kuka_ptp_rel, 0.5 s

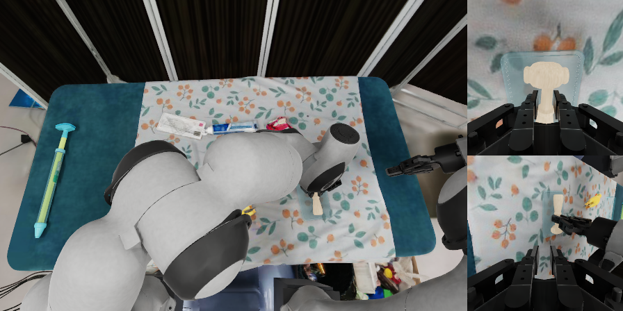R joints -17 22 -28 -114 35 91 67, 400 -474 162, -8 71 -70, -7 70 71, 16. L joints -37 39 -16 -104 -2 139 -102, 357 -278 29, -19 -8 -98, 14 -99 5, 20. Camera 141 -4 869, 37 1 -93, 5 -100 1

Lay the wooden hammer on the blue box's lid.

R: PTP_REL {A1 0.00, A2 0.08, A3 0.00, A4 0.06, A5 0.01, A6 0.00, A7 0.00}
L: PTP_REL {A1 -0.07, A2 -0.01, A3 0.01, A4 -0.03, A5 -0.03, A6 0.01, A7 -0.03}
L: GRIP(0.0)
